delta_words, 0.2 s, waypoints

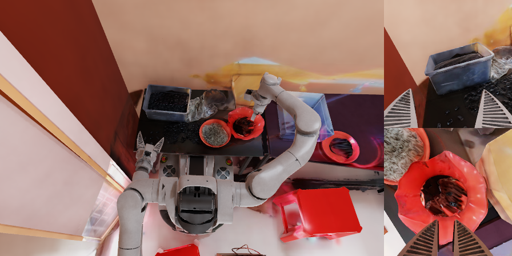R 371 1226 709, 1 100 0, 50 -1 86, 26. L -225 1181 558, 4 38 93, 95 28 -16, 119. Camera 1383, 0 89 46, 100 0 0

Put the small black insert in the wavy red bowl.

R left 2 up 2 tipaway 0 open 1 L close 1
